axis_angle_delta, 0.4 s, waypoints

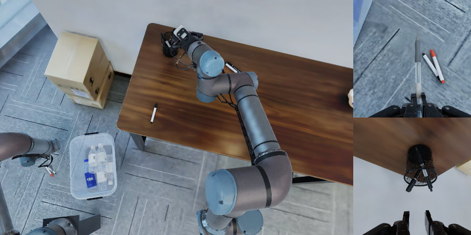R 767 -202 955, 80 23 -56, -28 96 0, 26. L 459 685 130, -19 -6 -98, -29 96 0, 8. Camera 138 -74 1854, 28 -8 -96, -10 -99 5

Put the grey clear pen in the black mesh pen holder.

right position: -0.3 -0.1 0.7; rotation: -0.73 0.69 -0.03 0.5; gripper: 2.6
left position: 0.3 0.1 2.8; rotation: 0.38 -0.93 0.01 1.6; gripper: 0.0
